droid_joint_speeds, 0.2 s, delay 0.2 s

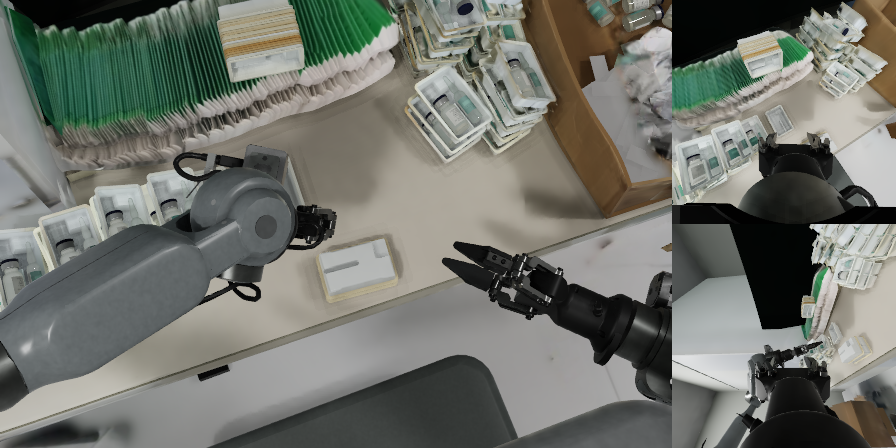R joints 4 11 -113 111 146 13 -68, 321 -162 227, 69 72 6, 2 6 -100, 74. L joints -14 -63 72 -96 -124 37 -51, 460 -19 104, 26 -21 -94, -52 -85 5, 74. Camera 121 48 1336, 24 -9 -97, -34 -94 0

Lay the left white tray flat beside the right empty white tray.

[0.00, 0.00, 0.00, 0.00, 0.00, 0.00, 0.00, 0.16, -0.20, 0.18, 0.15, -0.25, 0.72, 0.22, 0.78, 0.17]
